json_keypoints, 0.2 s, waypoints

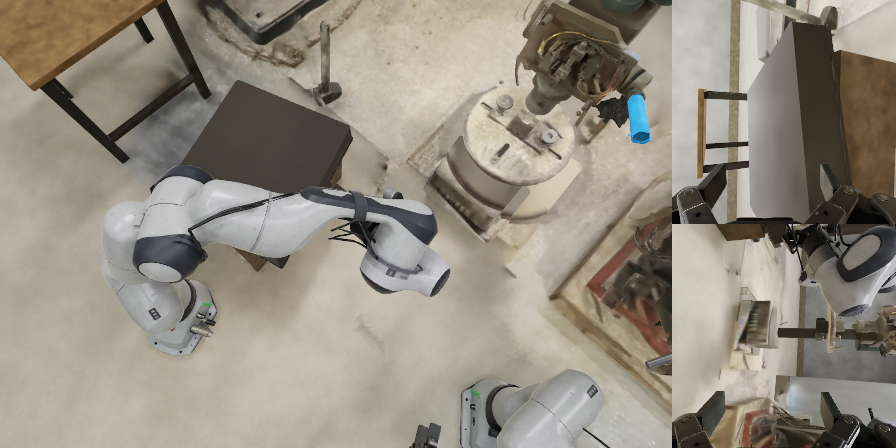R -83 -227 383, 98 -6 -19, 18 -1 98, 88. L 340 119 363, 46 79 -41, -12 -40 -91, 88. Camera -18 -6 1343, 28 9 -95, 30 -95 0
{"right": {"points": [-201.1, -220.6, 404.8, -93.3, -226.6, 329.6, -73.4, -228.0, 435.5]}, "left": {"points": [284.7, 24.9, 412.9, 333.2, 97.7, 314.6, 346.4, 141.1, 412.3]}}

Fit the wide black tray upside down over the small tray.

{"right": {"points": [-200.4, -220.8, 404.7, -92.9, -226.5, 329.3, -72.7, -228.2, 434.9]}, "left": {"points": [285.0, 33.7, 417.0, 334.0, 107.4, 319.7, 347.7, 149.3, 418.1]}}
